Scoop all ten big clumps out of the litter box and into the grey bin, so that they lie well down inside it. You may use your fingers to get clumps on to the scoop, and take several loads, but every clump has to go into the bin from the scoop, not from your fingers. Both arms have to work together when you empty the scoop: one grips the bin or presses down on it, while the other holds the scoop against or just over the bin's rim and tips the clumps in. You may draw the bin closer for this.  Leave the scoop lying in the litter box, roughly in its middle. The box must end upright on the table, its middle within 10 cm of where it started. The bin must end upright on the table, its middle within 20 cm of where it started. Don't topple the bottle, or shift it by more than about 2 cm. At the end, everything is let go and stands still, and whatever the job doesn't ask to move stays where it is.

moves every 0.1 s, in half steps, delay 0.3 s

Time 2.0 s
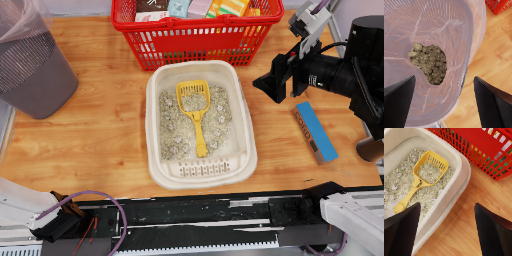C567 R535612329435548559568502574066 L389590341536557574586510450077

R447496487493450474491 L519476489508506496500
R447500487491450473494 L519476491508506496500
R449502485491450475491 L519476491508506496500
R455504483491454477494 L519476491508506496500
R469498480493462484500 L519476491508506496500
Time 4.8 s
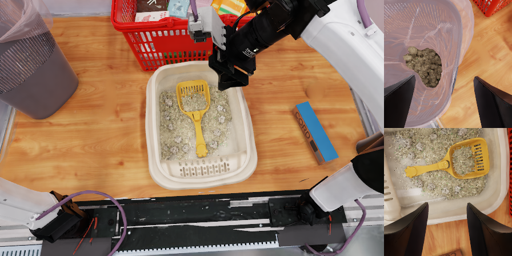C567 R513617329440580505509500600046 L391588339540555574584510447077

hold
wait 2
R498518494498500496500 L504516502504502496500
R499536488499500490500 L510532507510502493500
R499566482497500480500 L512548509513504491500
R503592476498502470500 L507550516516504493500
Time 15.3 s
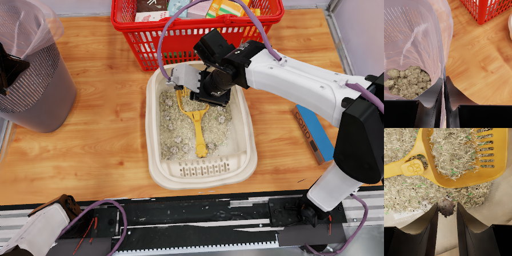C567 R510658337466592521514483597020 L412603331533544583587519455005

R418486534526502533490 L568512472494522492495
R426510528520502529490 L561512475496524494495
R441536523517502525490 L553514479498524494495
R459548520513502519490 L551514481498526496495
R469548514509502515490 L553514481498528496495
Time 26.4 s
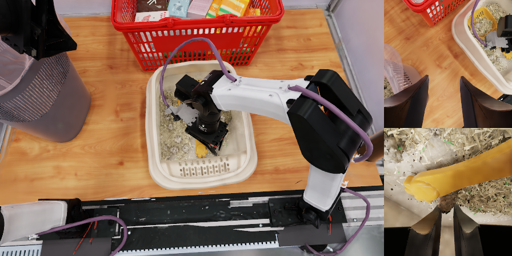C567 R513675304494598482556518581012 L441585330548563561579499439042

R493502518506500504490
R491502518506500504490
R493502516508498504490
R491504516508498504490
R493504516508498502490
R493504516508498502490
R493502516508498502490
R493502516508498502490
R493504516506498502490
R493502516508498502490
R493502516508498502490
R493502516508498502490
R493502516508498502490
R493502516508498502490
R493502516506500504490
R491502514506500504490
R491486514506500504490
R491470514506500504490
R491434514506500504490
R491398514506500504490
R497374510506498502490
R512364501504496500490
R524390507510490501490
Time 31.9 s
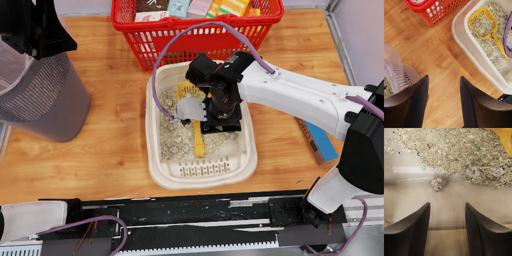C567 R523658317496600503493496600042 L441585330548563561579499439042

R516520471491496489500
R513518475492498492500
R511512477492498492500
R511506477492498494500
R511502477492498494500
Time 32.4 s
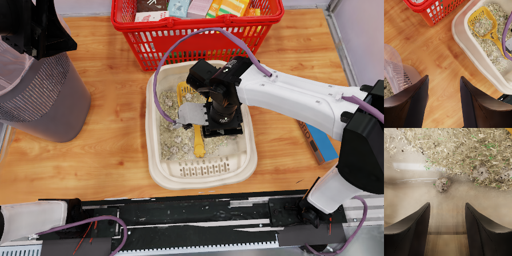C567 R524661315498600502491498600042 L441585330548563561579499439042

R513502477492498494500
R513502475492498494500
R513502475492498494500
R513500475492498492500
R513500475492498494500
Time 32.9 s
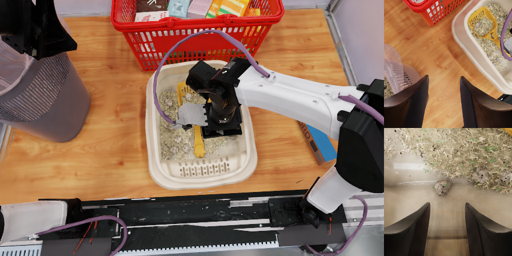C567 R524662316498600502491498600042 L441585330548563561579499439042

R513500475492498494500
R513500475492498494500
R513500475492498494500
R513500475492498494500
R513498477492498494500
R511496483494498496500
R509494486494500496500
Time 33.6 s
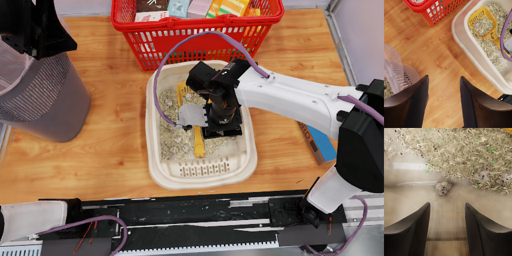C567 R524662315499600502491498600042 L441585330548563561579499439042

R507494490
R507494490
R504494492
R502494492
R502496494
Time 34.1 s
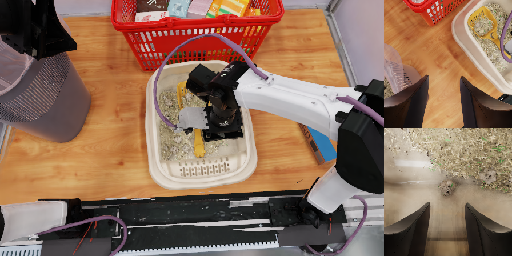C567 R525663314501600500490500600042 L441585330548563561579499439042

R502496494
R502496494
R502494494
R502494494
R502496494
R500496496
R500496496
R502508496500500496500
R502520498500500494500
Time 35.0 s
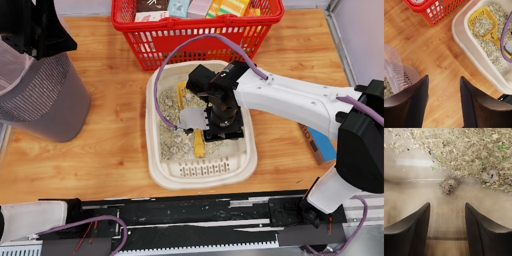C567 R525663313501600499490501600042 L441585330548563561579499439042

R504542498501500488500
R508560500501500484500
R506554504501502486500
R502550506504504492500
R497540510506504496500
R498536508506504498500
R498534506
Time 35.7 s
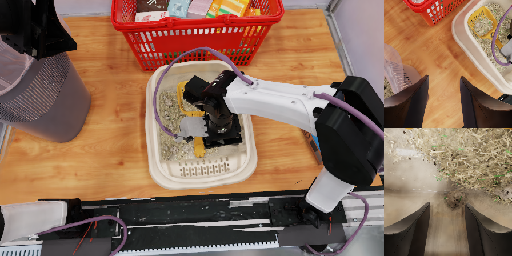C567 R527670312509600497488504599042 L441585330548563561579499439042

R498532504
R498522504
R498516504
R500516504
R500502504
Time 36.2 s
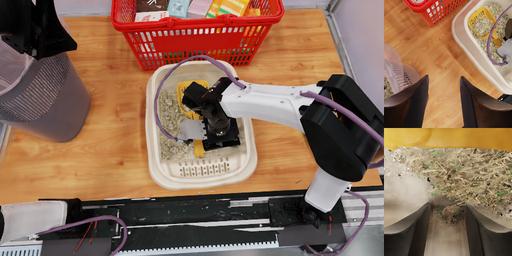C567 R527675312510599499488502599042 L441585330548563561579499439042

R500488504
R500488504502504500460
R498490504502504500460
R498490506502504502472
R498490506502504502479
R498490506502504502479
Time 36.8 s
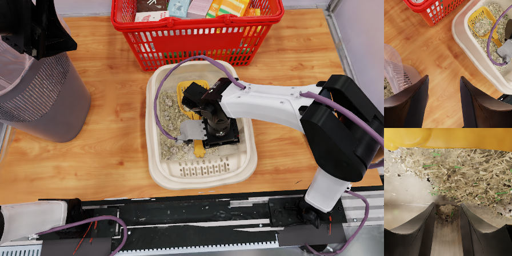C567 R527675312510599499488502599022 L441585330548563561579499439042

R496490506502504502479
R496490506
R496490506
R496490506
R498490506
R496490504
R496490504
R496492504
R496492504
R496492504
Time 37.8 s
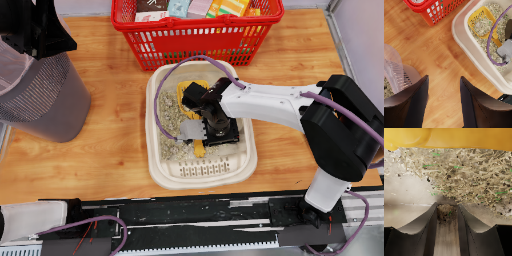C567 R527675312510599499489502599022 L441585330548563561579499439042

R496492504
R496492506
R496492506
R496492504
R496492502
R496492502
R498492502
R498494504
R498494504
R496494504
R496494504
R496494504
R496494504
R496494504
R496494502
R498496500
R500496500
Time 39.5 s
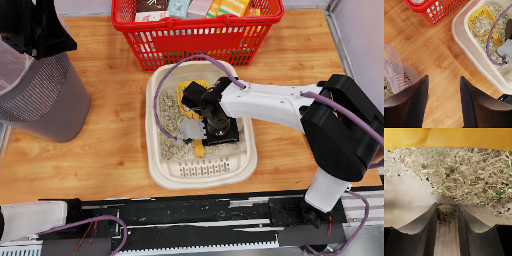C567 R526675313510599499489502599022 L441585330548563561579499439042

hold
R500480500
R500464500
R500430502
R502402500
R502390502502500502490
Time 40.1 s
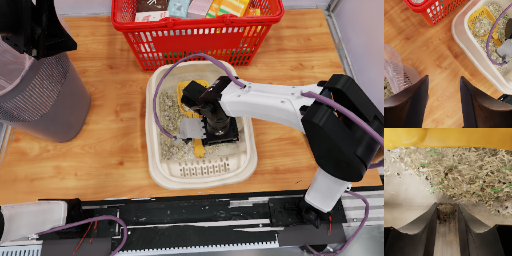C567 R526673313510599499489502599022 L441585330548563561579499439042

R504392500500500502490
R497426514503502510490
R488458529507502518490
R477486549512504529490
R462496566518504539490
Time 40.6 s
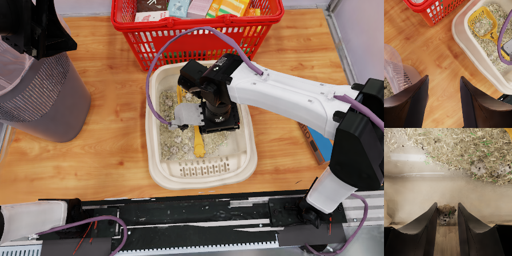C567 R523656316505600504489497599022 L441585330548563561579499439042

R446498579525502547490
R437502585529500552490
R433506586529498554490
R429510588529498552490
R423514592527498550490
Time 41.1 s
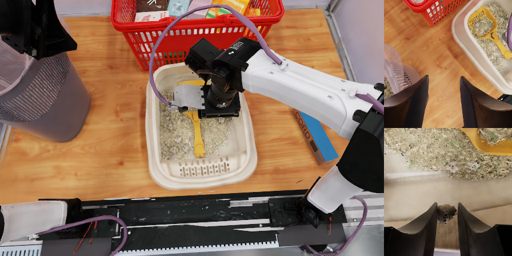C567 R519651324489599512496488599022 L441585330548563561579499439042

R417516592528498546490
R423518582522498537490
R436552567516498529490
R449580553511498523490
R466584538509498517490
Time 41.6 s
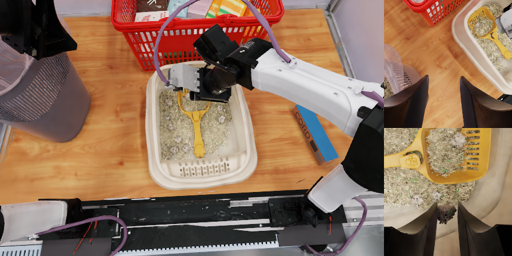C567 R508651340462588528504471596022 L441585330548563561579499439042

R476578527507498512490
R483548521507498510490
R485528519505498510490
R487518517506498508514
R491518514504498506514
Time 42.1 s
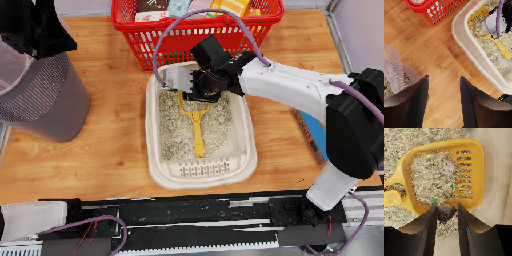C567 R503662344458585530505469595022 L441585330548563561579499439042

R493520510502498506513
R496522508
R496522508
R496524508
R496524508
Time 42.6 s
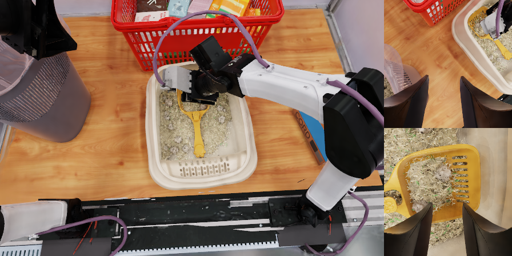C567 R502662345455584532506468594035 L441585330548563561579499439042

R498506508
R498488508
R504464498498498498500
R510438493496496496500
R525440475489494487500
R543456454483492479500
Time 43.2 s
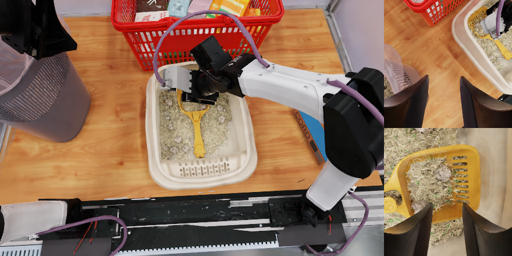C567 R502662345456584531506468595035 L441585330548563561579499439042

R556482437476490469500
R564502429472490462500
R562508433472488460506
R557510439472488460506
R549516443470486460506
